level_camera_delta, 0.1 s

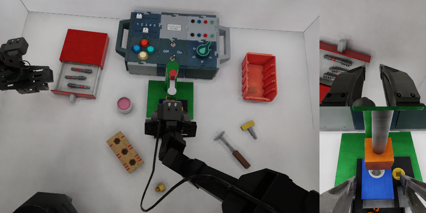R 43 713 197, 5 65 76, 100 -1 -5, 64. L -372 693 271, 4 100 8, -99 5 -16, 26. Camera 774, 1 96 29, 100 -1 0

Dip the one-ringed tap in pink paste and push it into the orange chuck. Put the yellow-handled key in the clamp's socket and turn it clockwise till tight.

R507471485499499501501 L509503509495486496498
